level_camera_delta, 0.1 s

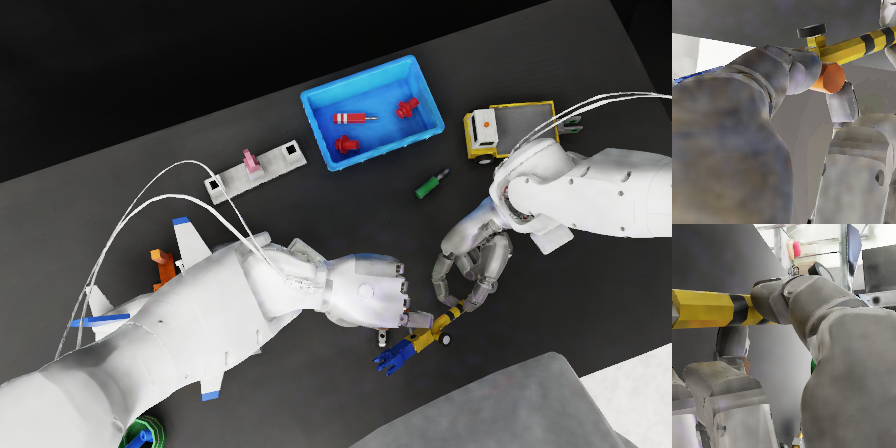R 181 925 70, -6 30 -95, 48 -83 -29, 11, tips -38 -90 191, -36 -107 192, -19 -80 96, 0 -82 92, 20 -87 81. L 94 877 51, 44 90 -8, 89 -42 15, 9, tips -38 92 190, -38 109 193, -17 78 100, 1 80 93, 21 83 84. Camera 998, 0 98 20, 100 0 0

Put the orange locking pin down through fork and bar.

R500500500500500500489t500500500i500500500l500500500 L502502495500500500491t500500500i500500500m500500500
